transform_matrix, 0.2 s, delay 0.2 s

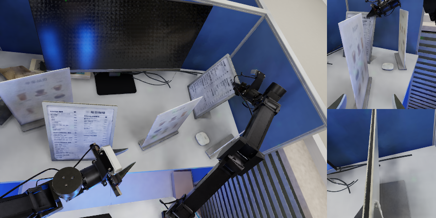R 486 -625 267, 88 13 -45, -2 -95 -32, 5. L 186 -113 257, 42 -91 -3, -91 -42 1, 45. Camera 10 -7 878, 46 -33 -82, -15 -94 30
right matrix: 0.466 -0.023 0.884 0.486 -0.293 -0.948 0.129 -0.625 0.835 -0.319 -0.448 0.267; gripper: 0.005
left matrix: 0.020 -0.907 0.420 0.186 -0.023 -0.420 -0.907 -0.113 1.000 0.008 -0.029 0.257; gripper: 0.045

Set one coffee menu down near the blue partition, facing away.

right matrix: 0.476 -0.053 0.878 0.484 -0.292 -0.951 0.101 -0.629 0.829 -0.304 -0.468 0.261; gripper: 0.052
left matrix: 0.022 -0.907 0.420 0.186 -0.024 -0.421 -0.907 -0.113 0.999 0.010 -0.031 0.257; gripper: 0.046
